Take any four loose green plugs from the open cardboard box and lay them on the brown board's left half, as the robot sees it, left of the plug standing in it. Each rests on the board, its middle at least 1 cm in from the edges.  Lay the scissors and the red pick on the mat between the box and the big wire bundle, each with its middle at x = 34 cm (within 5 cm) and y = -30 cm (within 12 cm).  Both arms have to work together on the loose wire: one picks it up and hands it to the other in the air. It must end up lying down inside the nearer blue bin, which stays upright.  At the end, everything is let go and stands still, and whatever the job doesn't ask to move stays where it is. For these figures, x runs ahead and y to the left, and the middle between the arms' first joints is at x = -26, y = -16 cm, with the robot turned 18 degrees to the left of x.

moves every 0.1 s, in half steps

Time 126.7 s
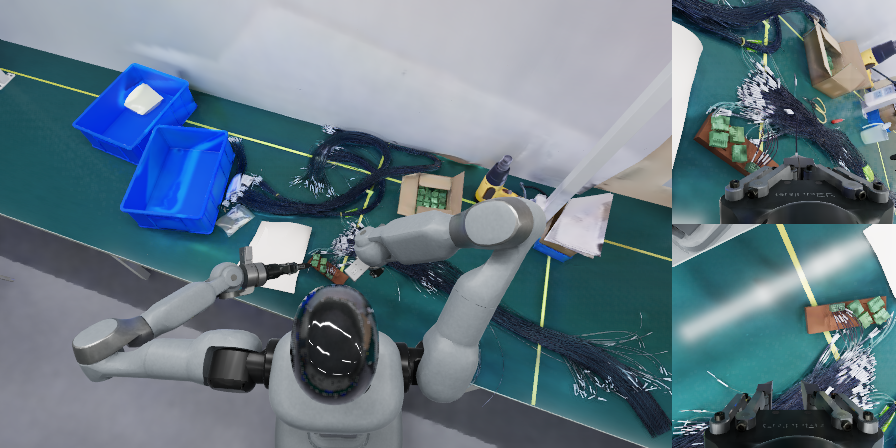C563 R519801360501599517432488573028e577660330 L473813371578552535561424476002e354737286

L457496515500496511499
L442494522499494514499
L431490528502492516499
L457494517503496510499
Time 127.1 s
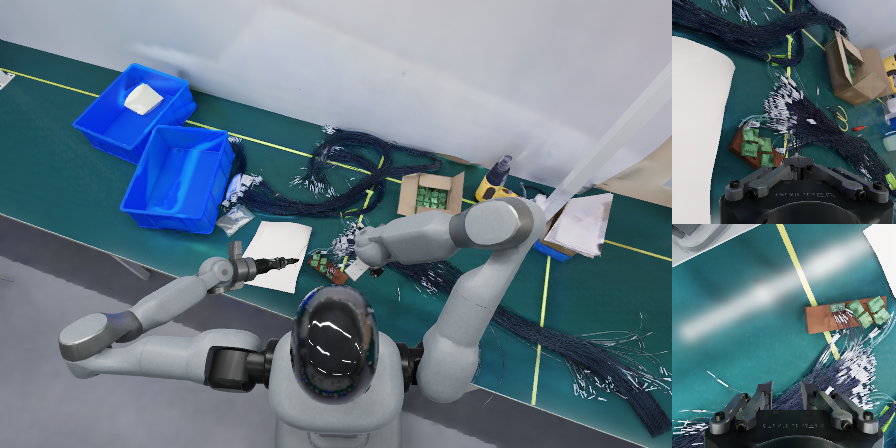C563 R519801360501599517432488573028e577660330 L462811375572558539568430478002e353725286

L457496515500496511499
L440496521499492514499
L427492531502492516499
L453494522503496510499
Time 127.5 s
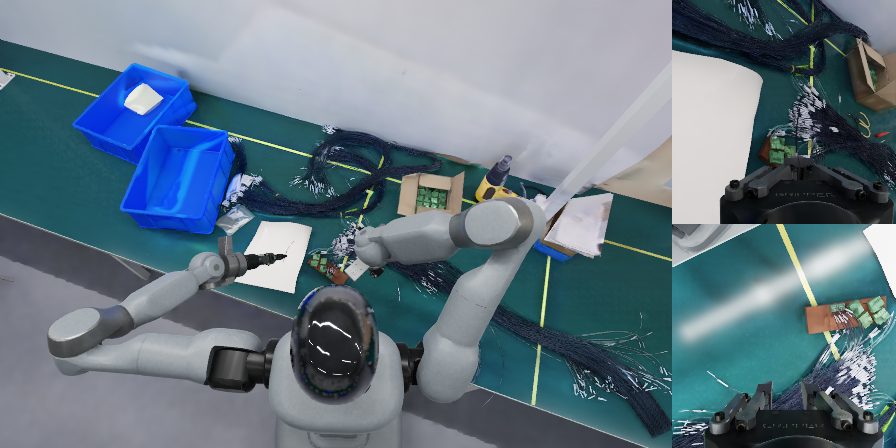C563 R519801360501599517432488573028e577660330 L451810379565564541575437481002e353715287

L451494521500494511499
L439494523499492513499
L428494529502492518499
L451496519500494511499
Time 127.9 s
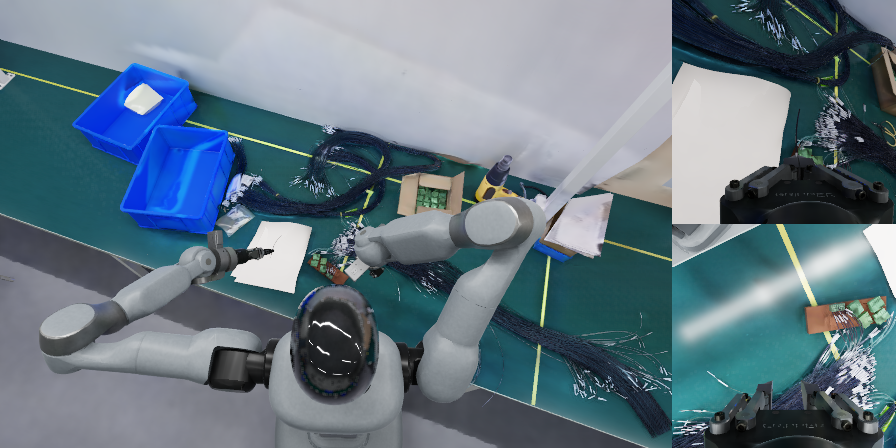C563 R519801360501599517432488573028e577660330 L440809383557570544581444484002e354707286

L451494519500494511499
L439494523501494513499
L426492529502492516499e511454504
L451496519500494511499e509466506
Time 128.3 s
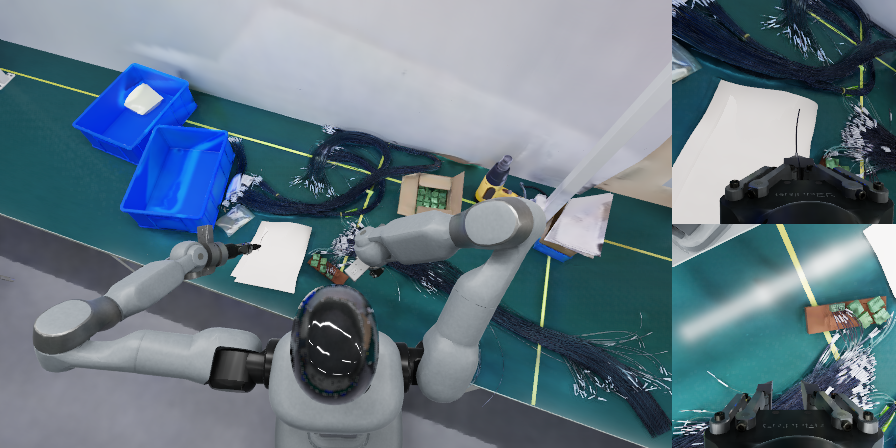C563 R519801360501599517432488573028e577660330 L429808388548574547586451487002e356700286

L453494520500496511499
L440494521499494513499
L424492530502490516499
L451494521502494512499
